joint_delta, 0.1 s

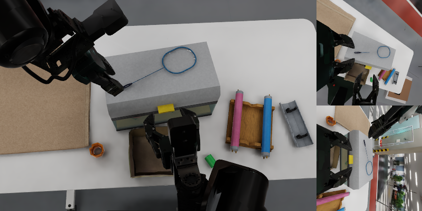R joints -1 -18 37 -138 -41 50 -56, 427 -18 177, 87 14 -47, 15 -99 -1, 69. L joints -85 42 -69 -103 68 83 -18, 491 109 229, 18 -33 -93, -88 -48 0, 44. Camera 152 5 824, 41 0 -91, -2 -100 -1

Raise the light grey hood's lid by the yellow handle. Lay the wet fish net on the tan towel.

R500499501502500497501499 L501498499503499499501499
